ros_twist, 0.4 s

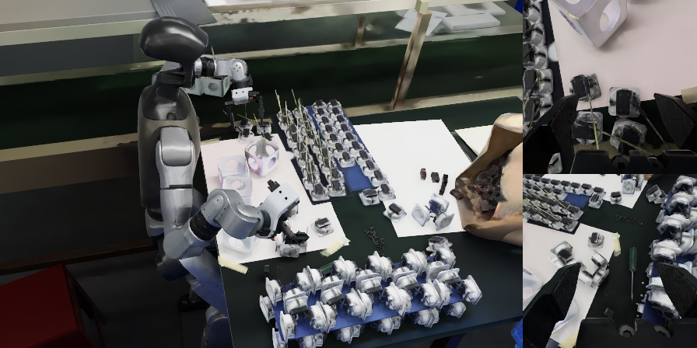R 229 -279 176, 74 31 -60, 36 -93 -3, 82. L 223 240 66, 5 -55 -83, -97 17 -17, 82. Camera 21 -893 933, 16 71 -69, 98 -21 1

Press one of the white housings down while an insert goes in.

right_twist: {linear: {x: 0.000, y: 0.000, z: 0.000}, angular: {x: 0.00, y: 0.00, z: 0.00}}
right_gripper: {position: 0.082}
left_twist: {linear: {x: -0.015, y: 0.030, z: -0.005}, angular: {x: 0.11, y: 0.04, z: -0.04}}
left_gripper: {position: 0.082}
